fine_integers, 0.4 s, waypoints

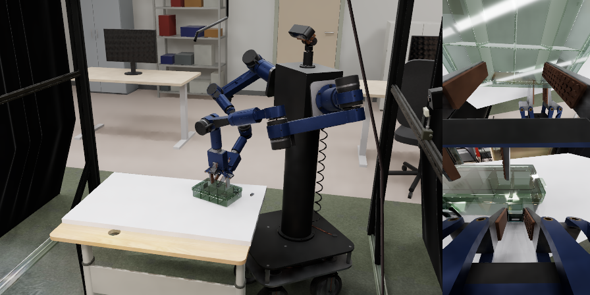R 365 -67 24, 67 52 -53, 60 -80 -1, 27. L 378 12 50, -12 -9 -99, 60 -80 0, 75. Camera 980 1676 882, -32 -88 -34, -94 34 0
36492,-6733,2449,-23690,-7906,-13151,2662,37784,1183,5015,29216,9812,-2168,7540

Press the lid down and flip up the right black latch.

36538,-6776,2607,-23770,-7960,-13118,3674,37843,1248,4917,29280,9856,-2080,7540
